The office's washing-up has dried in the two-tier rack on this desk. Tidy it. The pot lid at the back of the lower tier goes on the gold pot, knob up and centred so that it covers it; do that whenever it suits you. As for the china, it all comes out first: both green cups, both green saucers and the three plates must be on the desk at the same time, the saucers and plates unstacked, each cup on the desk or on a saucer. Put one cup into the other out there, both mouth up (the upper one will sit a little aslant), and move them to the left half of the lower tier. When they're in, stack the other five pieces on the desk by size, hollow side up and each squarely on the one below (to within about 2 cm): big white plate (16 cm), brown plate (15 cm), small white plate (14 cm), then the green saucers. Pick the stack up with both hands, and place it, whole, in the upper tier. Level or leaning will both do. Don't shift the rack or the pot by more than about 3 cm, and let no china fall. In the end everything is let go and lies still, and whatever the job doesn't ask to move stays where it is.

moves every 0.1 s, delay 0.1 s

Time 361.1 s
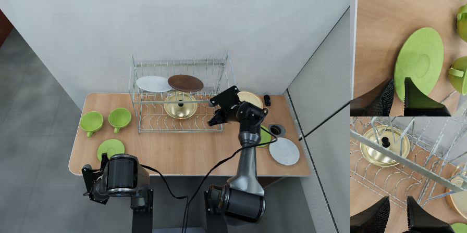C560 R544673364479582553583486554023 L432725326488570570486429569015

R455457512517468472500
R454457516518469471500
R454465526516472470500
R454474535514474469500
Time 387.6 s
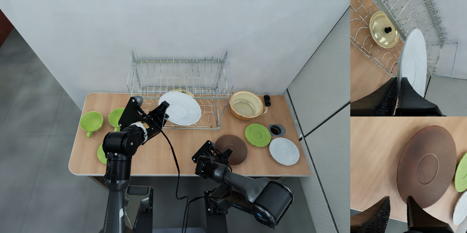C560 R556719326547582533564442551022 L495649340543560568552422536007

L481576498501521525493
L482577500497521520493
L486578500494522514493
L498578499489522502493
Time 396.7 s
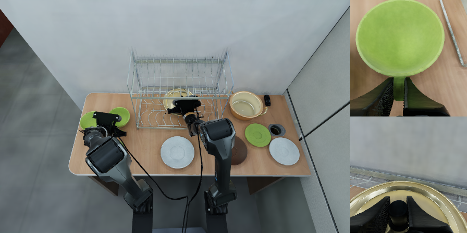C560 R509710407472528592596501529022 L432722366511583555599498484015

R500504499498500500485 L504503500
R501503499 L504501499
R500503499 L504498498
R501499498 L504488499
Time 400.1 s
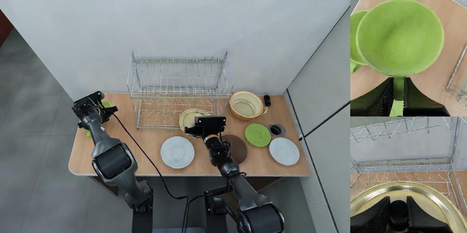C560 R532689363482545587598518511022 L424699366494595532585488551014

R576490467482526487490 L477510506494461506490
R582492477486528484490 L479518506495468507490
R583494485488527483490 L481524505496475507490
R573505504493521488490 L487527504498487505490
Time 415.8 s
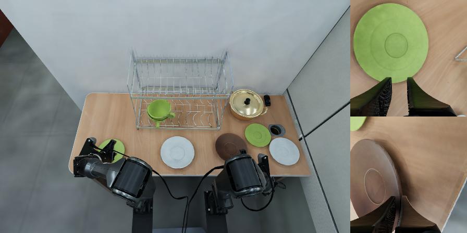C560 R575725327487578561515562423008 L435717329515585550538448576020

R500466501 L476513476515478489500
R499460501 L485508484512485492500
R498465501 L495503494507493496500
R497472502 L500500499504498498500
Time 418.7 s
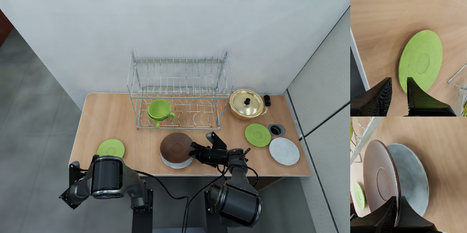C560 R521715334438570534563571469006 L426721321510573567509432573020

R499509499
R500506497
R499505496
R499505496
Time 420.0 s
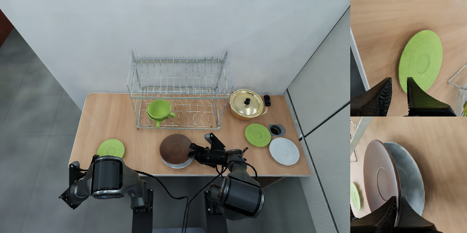C560 R521718334438571533564570469006 L426721321510573567509432573020

R502507498501500499508
R502508498
R502506499501501500514
R503505499500501499508
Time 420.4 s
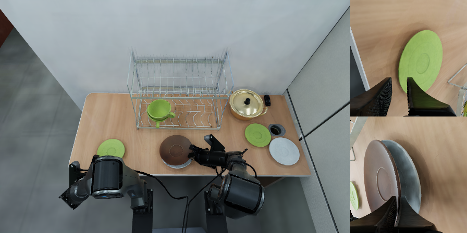C560 R521719333438571533564571470006 L426721321510573567509432573020

R503503499500501499507
R503502500
R502502499
R502502499
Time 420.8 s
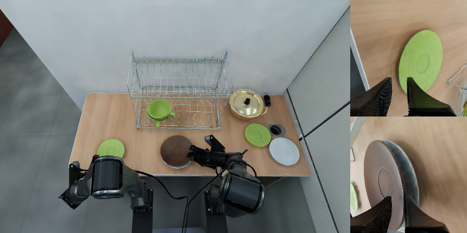C560 R521720333438570534564571470018 L426721321510573567509432573020

R501502499
hold
hold
hold
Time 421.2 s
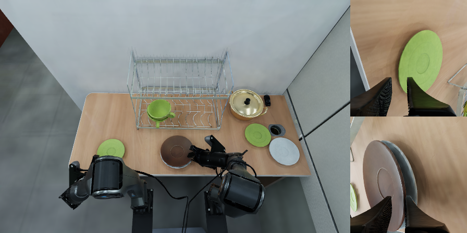C560 R522720333438571535564571469018 L426721321510573567509432573020

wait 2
R502499499
R505497498
R510491495
R514484492
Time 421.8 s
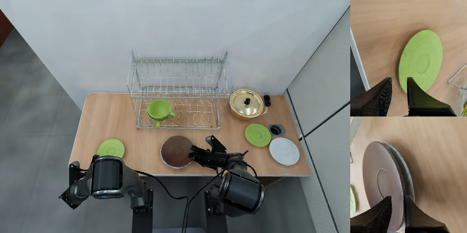C560 R523721332439571535564570468018 L426721321510573567509432573020

R526482497500506498505
R537484500500512495505
R553493505498523492500
R565500508497530491500
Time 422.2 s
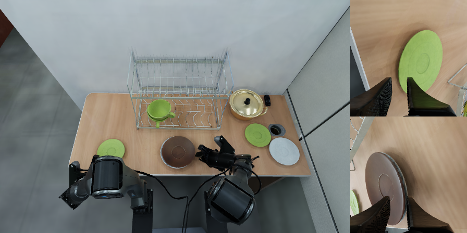C560 R530716332442572539562569464022 L426721321510573567509432573020

R572505508497534492500
R577507506497536492500
R579507502498536494500
R580507499498535496500
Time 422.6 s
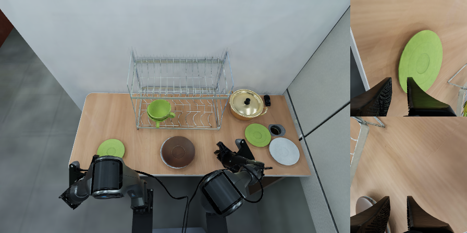C560 R555717334469577555547563438023 L426721321510573567509432573020

R580504496500535498500
R581502494502535498500
R581500490503536499500
R580500486504536500500
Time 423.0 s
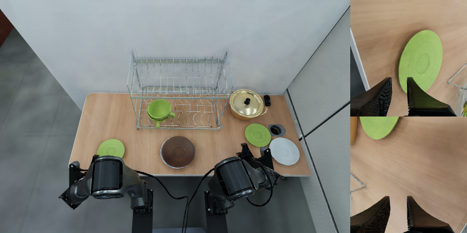C560 R580720332493578563518563424023 L426721321510573567509432573020

R580499484505536501500
R579498482506536502500
R576497482507534502500
R572496482508532502500
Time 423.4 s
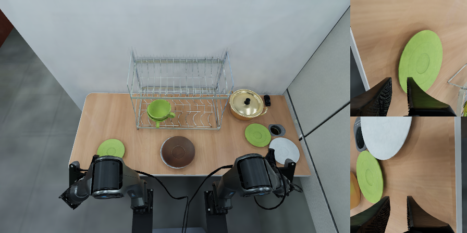C560 R602720327514575565489567426023 L426721321510573567509432573020

R555496485506524502500
R540496489505517501500
R522497494503509500500
R512497497501505500500
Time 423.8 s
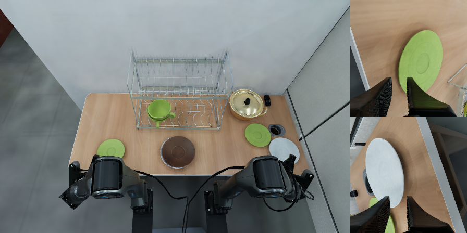C560 R621720322532570564466571438023 L426721321510573567509432573020

R507497498
R506498498
R504498498
R504498498
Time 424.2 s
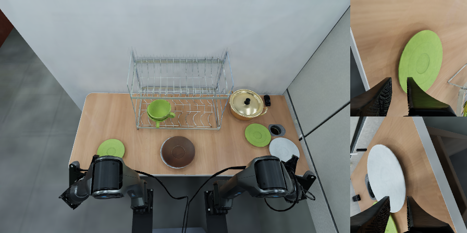C560 R623720322533570563464572440023 L426721321510573567509432573020

R503498499
R502499499
hold
hold
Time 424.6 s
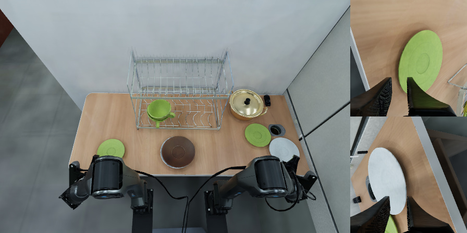C560 R624719321534570563464571440023 L426721321510573567509432573020

hold
R501504502 L499504503
R503508504500499499500 L499509506
R504514507 L498514509499501500500
R505518509500498499500 L498518510
R504516509 L499516510
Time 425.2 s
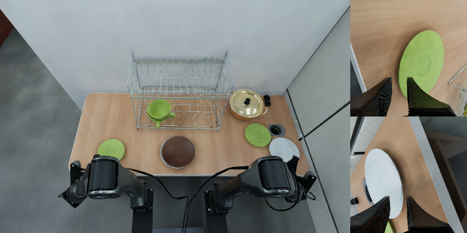C560 R625722322534570563465571440023 L426724323511573568508431572020

R504513508 L499513509
R505508510 L500508511
R506505512 L500504513
R505502512500500500495 L500503510499500501491
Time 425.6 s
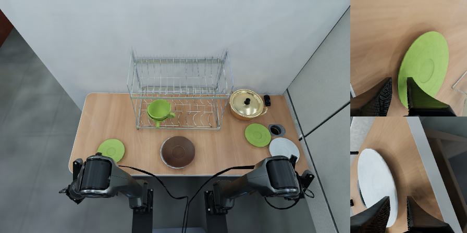C560 R626726324534570563465571439023 L426727327511573568509432572020

R504501511500500500495 L500503506498500501491
R503501507500500500486 L500502503498500501484
R501501505501501501489 L500501502499500500488
R500501503501501501489 L500500501499499500490
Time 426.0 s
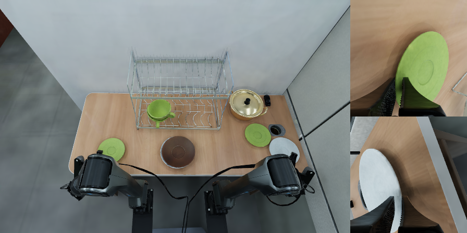C560 R627727327534570562466571438010 L426728329511573567510432573010

R500501503501501501492 L500498500499499500490
R500498503501501501493 L500489500499499500490
R500495503501501501493 L500480500
R500485502 L500468501
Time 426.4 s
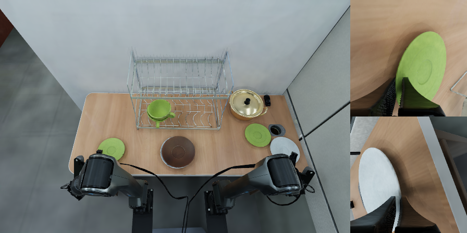C560 R628726327534570562466571438008 L426727329511573567509432573010

R499475502 L499460502499501501492
R500464503 L499462502499502501493
R500457504 L500468502499502500494
R500462505 L501480502499501500495
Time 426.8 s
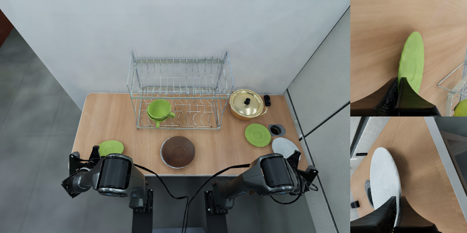C560 R628720327534571561463570439007 L426716329511574567508432573005

R499468506 L501488502500501501495
R497480506502498499494 L500493501
R497487505502498499494 L499495501
R498490505502498499494 L499495501
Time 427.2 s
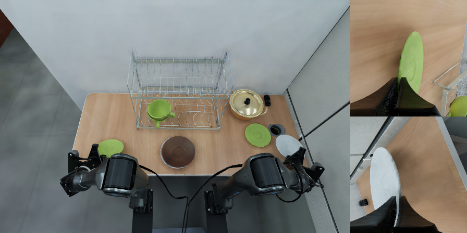C560 R628713327534572561463570439006 L427713329511574566507433574005

R498491505502498499494 L499495501
R499491505502498498494 L499495501
R499491504502498498494 L499497501
R499492504
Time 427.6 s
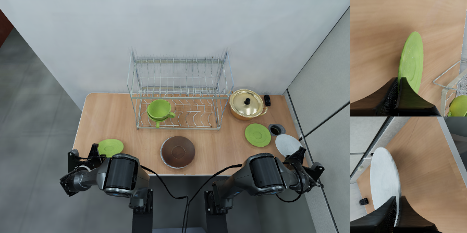C560 R628712327533571562463570439006 L427712329511574567509433573005

R500494503
R500497502
hold
hold
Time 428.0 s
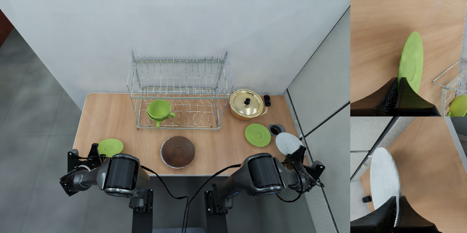C560 R628711328533570563465571439006 L427712329511574566509433573005

hold
R490498500499496500494
R480496499498492499494
R456494498496483498494
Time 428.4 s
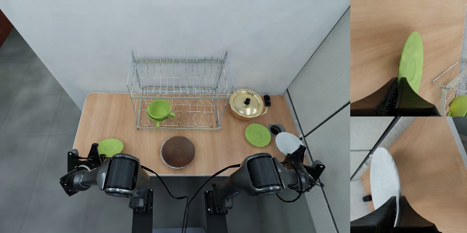C560 R627710329533570563467572438006 L427712329511574566509433573005

R436494497493475498494
R422494497491468498494
R417494496490466498494
R415496497490465497494
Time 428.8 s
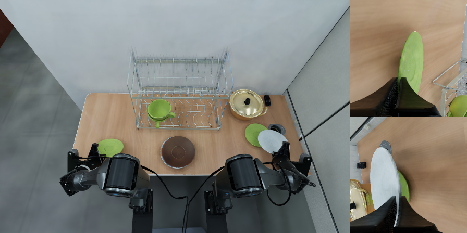C560 R608705329518573566490568428006 L427712329511574566509433573005

R414498498490466496494
R415503501492464494494
R416507503493463493494
R417511505496461496494
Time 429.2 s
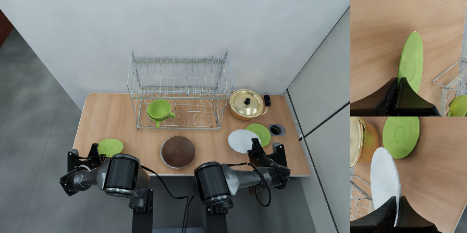C560 R580702331498578563526561425006 L427712329511574566509433573005

R418514505498461499494
R419514504499464504494
R420514502499467509494
R420513500499470513494
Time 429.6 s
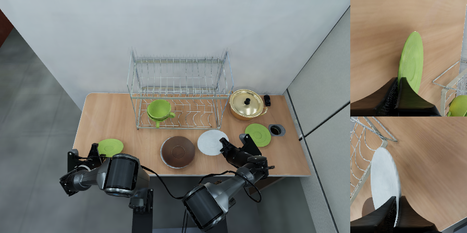C560 R552705334471579554559559445006 L427712329511574566509433573005

R421512500499473514494
R434515500499479512494
R447520499498485510494
R470521500498493506494
